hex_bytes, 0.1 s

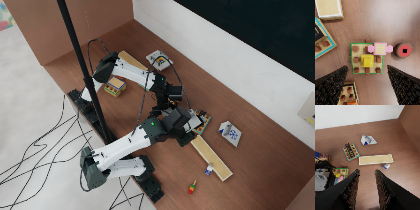R 146 830 454, 63 70 33, 47 -1 -88, 34. L 43 989 618, 12 97 -23, -89 0 -47, 88. Camera 1070, 0 81 59, 100 0 0

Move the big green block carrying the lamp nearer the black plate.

8008008008008008009FE80F811821800800800085
